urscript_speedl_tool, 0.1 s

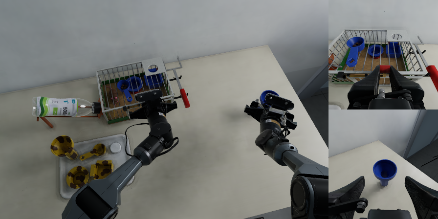R 372 725 397, 35 50 79, 91 0 -41, 90. L -53 740 434, -22 50 84, 97 0 26, 22. Camera 864, 0 88 47, 100 0 0

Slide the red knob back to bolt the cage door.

speedl(in_tool([0.000, 0.000, 0.000, 0.00, 0.00, 0.00]), a=5) # right
rq_move(25) # right
speedl(in_tool([0.000, -0.014, 0.000, 0.00, 0.00, 0.00]), a=5) # left
rq_move(234) # left
